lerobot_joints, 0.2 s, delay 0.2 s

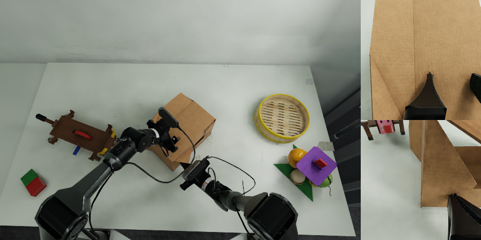R joints 44 107 -26 -4 -50 1, 281 -14 52, 62 65 -43, 73 -69 0, 0. L joints -32 98 -77 -12 38 23, 371 31 157, 40 -42 -82, -73 -68 -1, 54. Camera 62 -21 943, 42 2 -91, 2 -100 -2
{"right_j1.pos": 43.7, "right_j2.pos": 106.6, "right_j3.pos": -25.9, "right_j4.pos": -3.8, "right_j5.pos": -49.8, "right_j6.pos": 1.4, "right_grip.pos": 0, "left_j1.pos": -31.9, "left_j2.pos": 97.9, "left_j3.pos": -76.7, "left_j4.pos": -12.2, "left_j5.pos": 37.9, "left_j6.pos": 22.8, "left_grip.pos": 54}

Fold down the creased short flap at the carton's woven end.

{"right_j1.pos": 43.1, "right_j2.pos": 104.1, "right_j3.pos": -22.6, "right_j4.pos": -3.7, "right_j5.pos": -51.3, "right_j6.pos": 0.9, "right_grip.pos": 0, "left_j1.pos": -32.0, "left_j2.pos": 98.7, "left_j3.pos": -76.1, "left_j4.pos": -11.8, "left_j5.pos": 39.2, "left_j6.pos": 22.2, "left_grip.pos": 54}
